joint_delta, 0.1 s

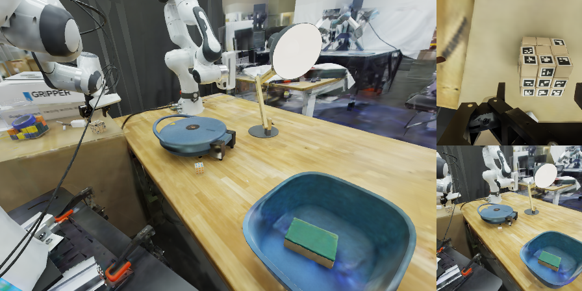R joints 35 67 23 -66 -4 150 -47, 512 672 95, 2 44 -90, -100 1 -2, 77. Camera 65 -417 423, 72 51 -48, 55 -84 -6

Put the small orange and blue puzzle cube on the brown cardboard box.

R445390520351512517498501
